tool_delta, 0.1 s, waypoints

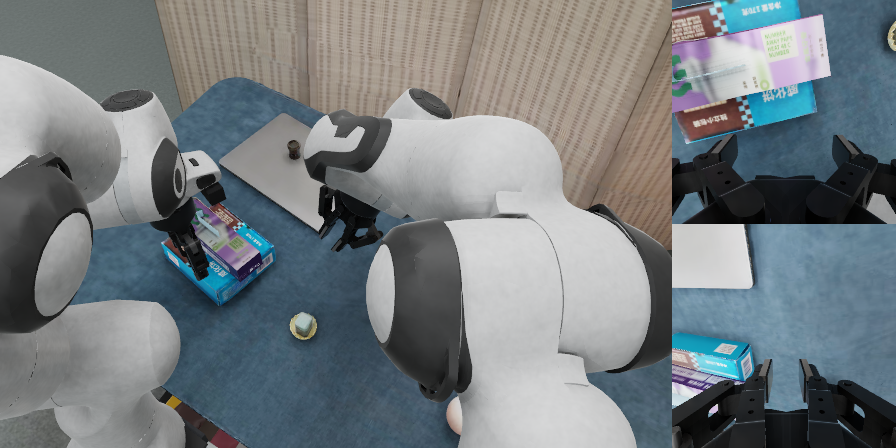R -5 827 607, -41 91 -2, 69 29 -66, 25. L -250 830 562, 7 99 -9, 57 -11 -82, 84. Camera 943, 0 79 61, 100 0 0

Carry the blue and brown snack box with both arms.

R507444526504495444475 L464474505512494474501
